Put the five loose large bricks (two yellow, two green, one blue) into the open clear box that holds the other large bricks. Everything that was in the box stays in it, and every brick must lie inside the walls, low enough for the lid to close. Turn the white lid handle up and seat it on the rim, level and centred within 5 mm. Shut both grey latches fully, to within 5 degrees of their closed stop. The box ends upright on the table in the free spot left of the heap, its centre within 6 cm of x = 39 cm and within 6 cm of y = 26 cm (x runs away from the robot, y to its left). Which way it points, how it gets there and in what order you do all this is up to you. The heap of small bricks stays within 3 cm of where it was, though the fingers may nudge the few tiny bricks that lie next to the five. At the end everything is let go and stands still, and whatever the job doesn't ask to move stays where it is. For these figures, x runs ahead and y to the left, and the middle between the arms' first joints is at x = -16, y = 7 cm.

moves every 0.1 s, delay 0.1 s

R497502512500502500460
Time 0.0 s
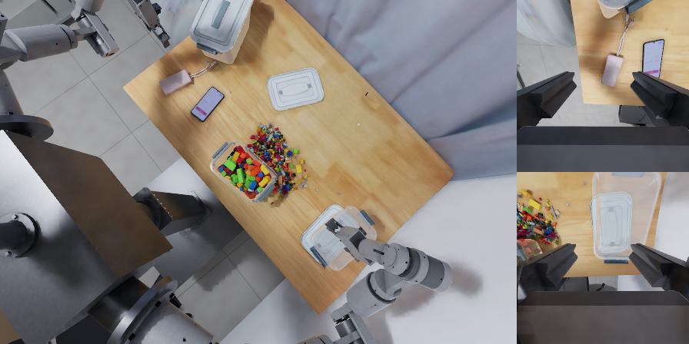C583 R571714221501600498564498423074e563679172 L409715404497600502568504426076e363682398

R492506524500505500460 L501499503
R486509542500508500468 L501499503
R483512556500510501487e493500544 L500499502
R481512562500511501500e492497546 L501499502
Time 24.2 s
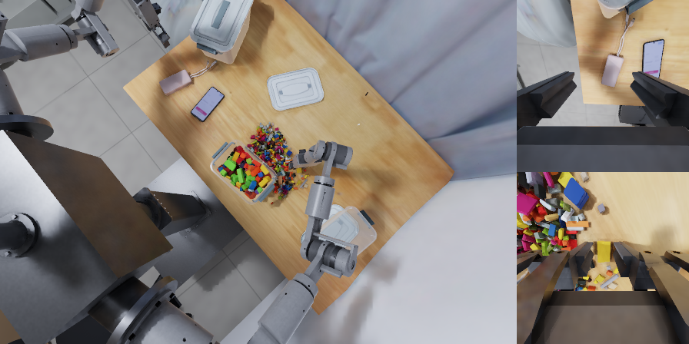C583 R549772291500600500599500513031e543682216 L409715404497600502568504426076e363682398

hold
R501504499
R502507499
R501508499
R500509499
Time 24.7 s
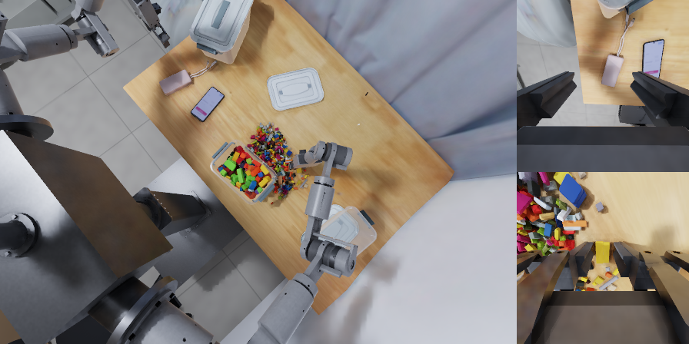C583 R550774291500600500599500513031e543682216 L409715404497600502568504426076e363682398

R500505500
hold
hold
hold
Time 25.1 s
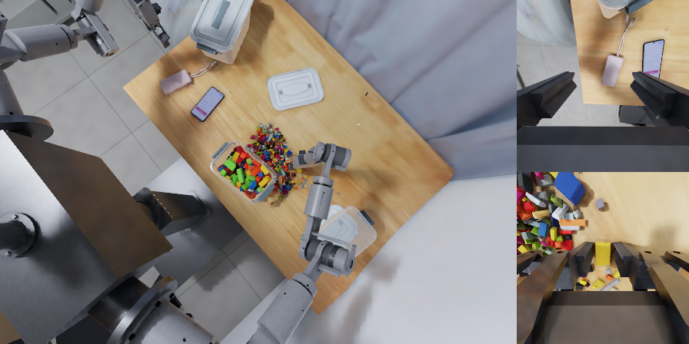C583 R550776290500600500599500513031e542682216 L409715404497600502568504426076e363682398

R500501500500501501475
R499502500500501501475
R499501501501500500484
R500501499500500500488
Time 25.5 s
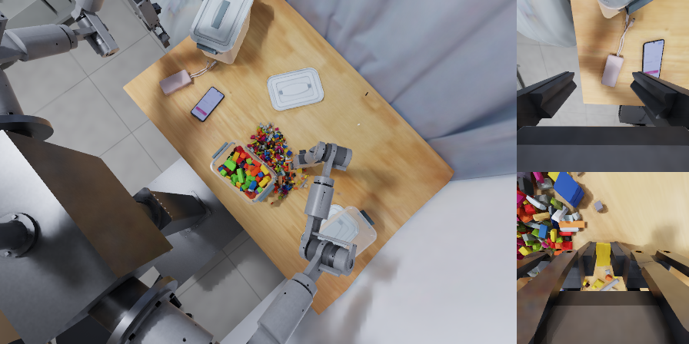C583 R550776291499600501599500512019e543682216 L409715404497600502568504426076e363682398

R500487499500500500488
R500474499500501500488
R493456497500508500490
R488441495500515500490
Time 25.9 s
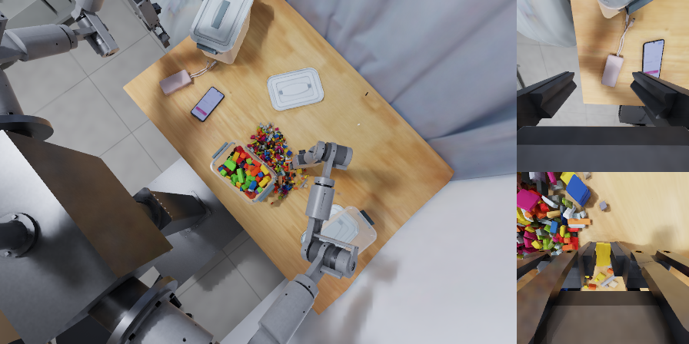C583 R548769290500600500599500511019e544682215 L409715404497600502568504426076e363682398

R482439494500518500490
R476441492500520501490e493499507
R462456487500520501490e481509506
R449469483500521500490
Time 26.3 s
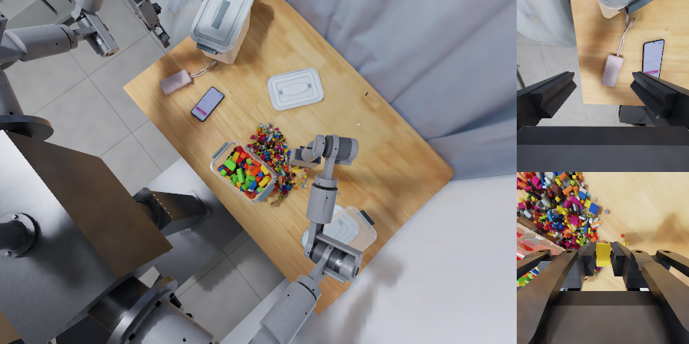C583 R540743287500600501598500481019e544681216 L409715404497600502568504426076e363682398

R441487479499518500490
R437500479500516501490
R437504480500516501490
R437504479499515501490
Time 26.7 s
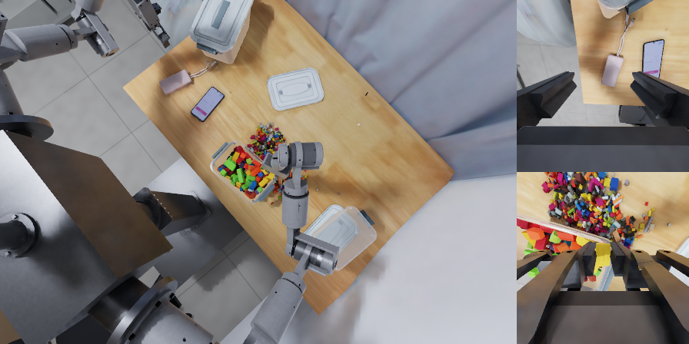C583 R515738278500600501589500454020e530689216 L409715404497600502568504426076e363682398

R439504479500515501490
R441504481500515500490
R458513486499510500490
R474521491500505501490
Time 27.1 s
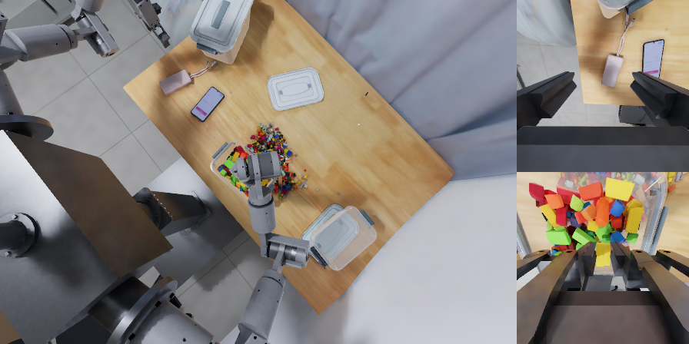C583 R490740271500600501576501435020e513697215 L409715404497600502568504426076e363682398

R489522496
R497521499
R500512499e505501496
R500503499e505499501
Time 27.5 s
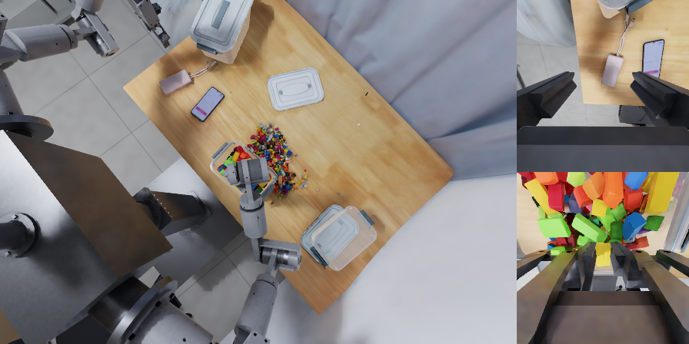C583 R485748270499600502573502432020e508700210 L409715404497600502568504426076e363682398

hold
hold
hold
R500500499499500500514
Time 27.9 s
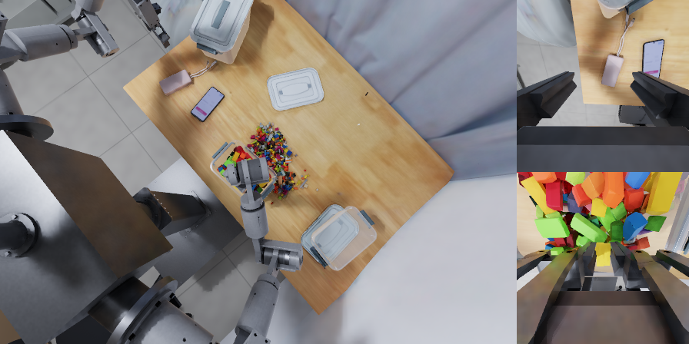C583 R485749269499600501573502432020e510700210 L409715404497600502568504426076e363682398

R500500500499500500513
R500500500500500500510
hold
hold
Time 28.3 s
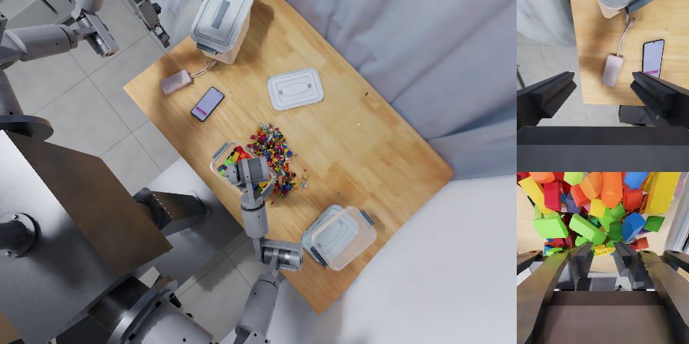C583 R485749269499600501573501432029e510700210 L409715404497600502568504426076e363682398

hold
hold
R501489501
R502478502
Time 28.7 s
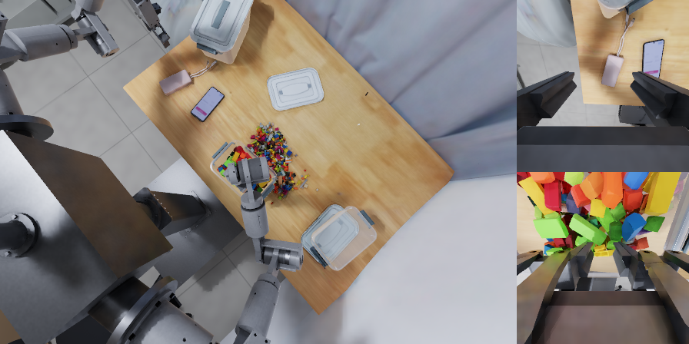C583 R485748269499600500573501432029e510700211 L409715404497600502568504426076e363682398

R518479513500499500500
R533483523500498500500
R544490530500497499500
R549496535500497499500
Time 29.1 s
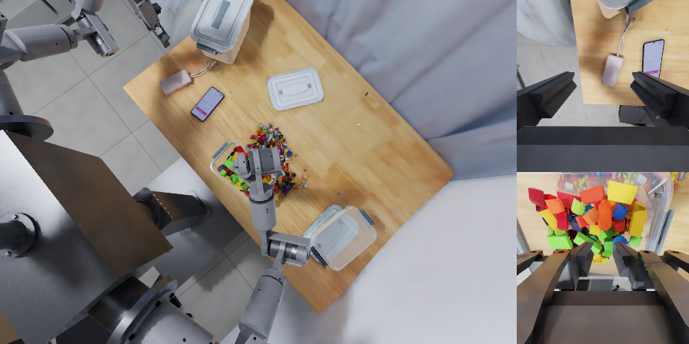C583 R494741275499600500575500434029e516694217 L409715404497600502568504426076e363682398

R552498535500498500500
R551497535500497500500
R550505535500497499500
R549514534500497500500
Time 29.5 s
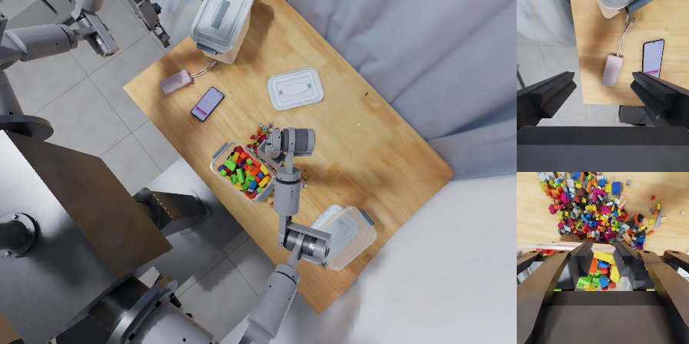C583 R516740290500600500578500438029e527685224 L409715404497600502568504426076e363682398

R543528529500497500500
R536540524
R527544518500498499500
R520544514
